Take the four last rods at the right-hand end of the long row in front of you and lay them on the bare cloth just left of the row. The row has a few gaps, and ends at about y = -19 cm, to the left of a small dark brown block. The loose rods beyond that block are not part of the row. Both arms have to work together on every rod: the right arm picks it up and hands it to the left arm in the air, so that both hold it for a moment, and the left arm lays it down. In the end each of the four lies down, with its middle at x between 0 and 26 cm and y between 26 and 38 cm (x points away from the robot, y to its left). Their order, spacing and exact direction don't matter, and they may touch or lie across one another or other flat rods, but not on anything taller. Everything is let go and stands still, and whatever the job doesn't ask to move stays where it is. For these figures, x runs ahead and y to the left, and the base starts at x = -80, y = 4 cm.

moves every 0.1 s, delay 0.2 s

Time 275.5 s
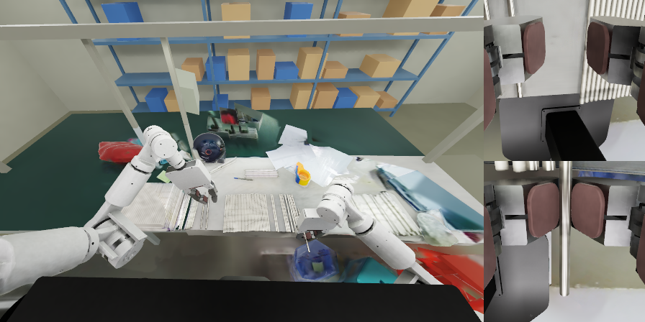C547 R584726326500600500600500497016e629643264 L462693362527596501596473502046e398629300 E500547

hold
L500500500500500500507
hold
hold
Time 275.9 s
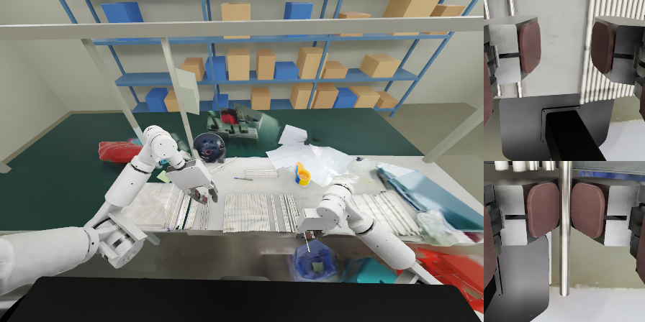C547 R584726326500600500600500497016e629643264 L462693362527596501596473502048e398629300 E500547

L501499500500500500507
hold
R500498499
R500498498 L500500500500500500505
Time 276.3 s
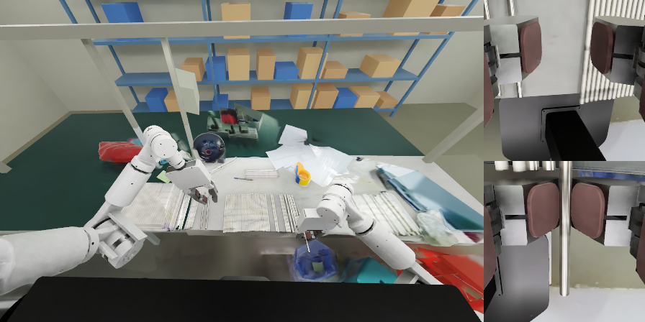C547 R584726326500600500600500497016e629643264 L462693362527596501596473502045e398629300 E500547

R500495499
R500491499
R499483501
R499476502 L500500500500500500505
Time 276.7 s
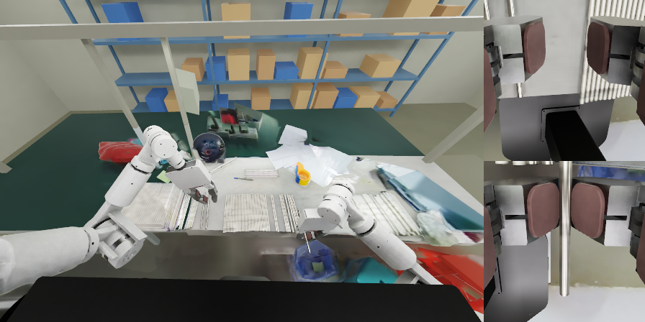C547 R584725325500600499600500498016e629643264 L462693362527596501596473502044e398629300 E500547

R499469509e487497516
R499465515e483494522
R497467519 L500500500500500500506
R498470520
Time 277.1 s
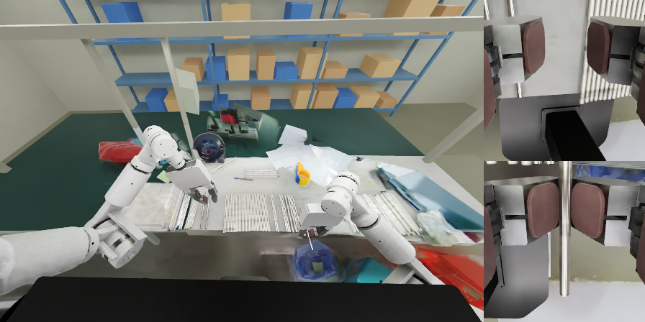C547 R585714326500600499600500497015e626642268 L462693362527596501596473502046e398629300 E500547

R499483513
R499494505 L500500500500500500508
hold
hold
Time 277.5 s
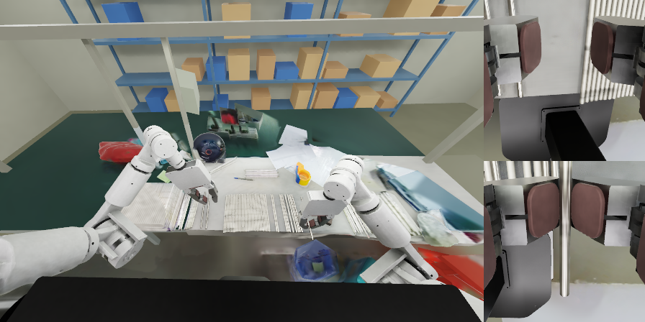C547 R584705333500600500600500497015e623639276 L462693362527596501596473502049e398629300 E500547

L500499500500500500507
hold
hold
R494502502500499501500e498499502 L500500500500500500506
